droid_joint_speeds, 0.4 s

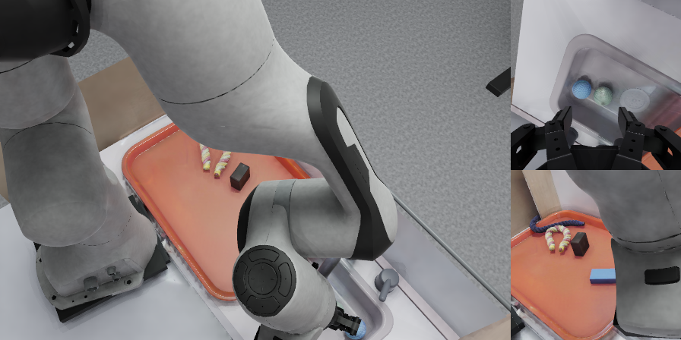R joints -8 6 -36 -156 84 166 -25, 257 -311 78, 33 -8 -94, -52 82 -25, 54. Camera 74 -398 845, 25 43 -87, 87 -49 0

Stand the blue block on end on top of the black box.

[0.15, -0.21, 0.11, -0.24, 0.47, 0.33, 0.27, 0.37]
